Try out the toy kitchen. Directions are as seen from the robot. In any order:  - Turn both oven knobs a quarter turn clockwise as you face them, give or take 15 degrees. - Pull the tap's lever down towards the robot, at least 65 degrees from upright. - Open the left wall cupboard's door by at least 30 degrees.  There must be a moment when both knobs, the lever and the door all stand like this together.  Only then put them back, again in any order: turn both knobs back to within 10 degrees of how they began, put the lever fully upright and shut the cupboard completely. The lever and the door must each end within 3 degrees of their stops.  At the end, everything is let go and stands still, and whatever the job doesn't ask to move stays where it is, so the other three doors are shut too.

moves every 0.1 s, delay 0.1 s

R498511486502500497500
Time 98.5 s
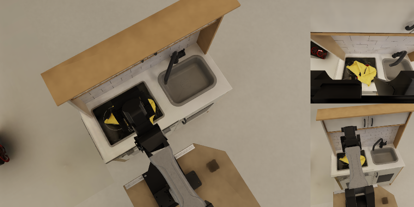C576 R479739302463570562586501550074

R497521471504500494500
R497540449506500490493
R500557437506503486493
R503565434506506484493
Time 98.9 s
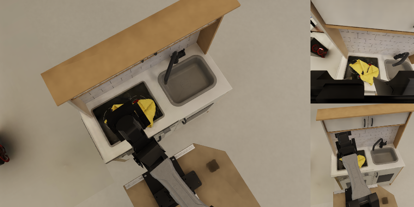C576 R475743290461566565583494556067

R507564437509509483500
R508565448512511484494
R510566456514512485500
R510572471515513485500
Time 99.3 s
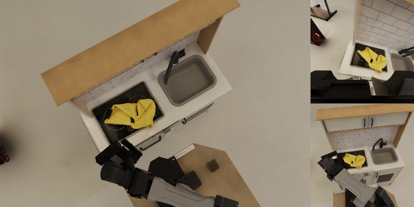C576 R471762266469566568577476559060

R508576481516512486500
R508569493515510489500
R509561499513508490500
R512538503509506494500
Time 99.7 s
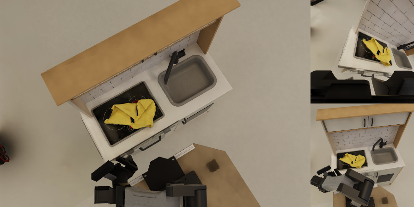C576 R468785258483561578576457550060

R515520503506504495500
R515508502504502497500
R513508501502501497500
R514509500501500496500
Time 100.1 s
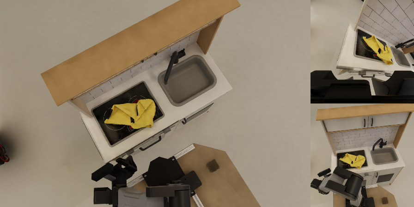C576 R468790259487557581577454544060

R514509500501500496500
R512507500501500496500
R507505500
R503503500
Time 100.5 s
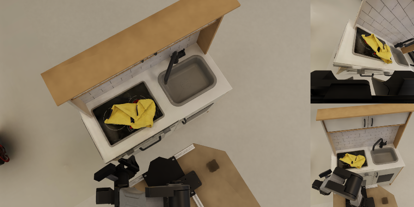C576 R471792259488556582576452544060

R502502500
hold
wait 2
R502513506506499492500
R503526513513497484500
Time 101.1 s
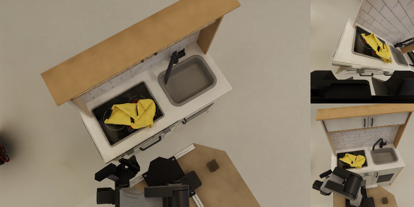C576 R471793259489555582576451543060

R508529518515496479500
R509520521515496479500
R507509520512497484500
R508506519509498487500
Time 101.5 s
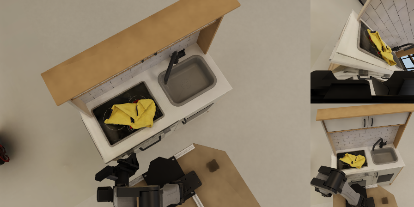C576 R472804263493546589565434539060

R505500515506500492500
R505496510503501493500
R503495506502501496466
R501496505501501498466
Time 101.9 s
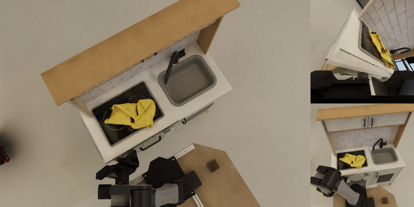C576 R473805266494541591560429536053

R500498504496501505480
R500499504492501512492
R499501503484501524492
R497502502478501532492
